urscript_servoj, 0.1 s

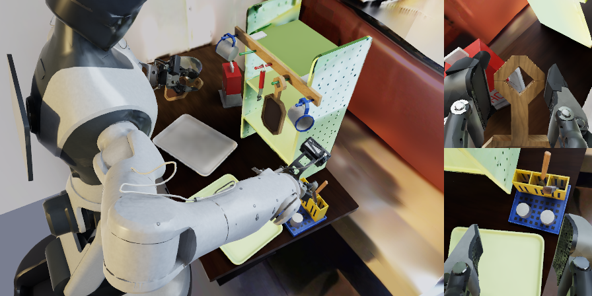R joints 120 -33 -132 -125 28 -9 12, 399 -363 315, 69 36 -63, 27 -93 -23, 65. L joints -31 -10 80 -129 44 42 24, 370 242 228, 88 -42 -21, -47 -73 -49, 44. Camera -40 -735 1077, 31 57 -76, 88 -47 0
servoj([2.0952, -0.5728, -2.3068, -2.1759, 0.4800, -0.1572, 0.2137]) # right
rq_move(117) # right
servoj([-0.5336, -0.1666, 1.4034, -2.2442, 0.7758, 0.7313, 0.4141]) # left
rq_move(162) # left

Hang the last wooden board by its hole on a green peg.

rq_move(116) # right
servoj([-0.1429, -0.2674, 1.0511, -2.3306, 0.8293, 0.9985, 0.3953]) # left
rq_move(255) # left
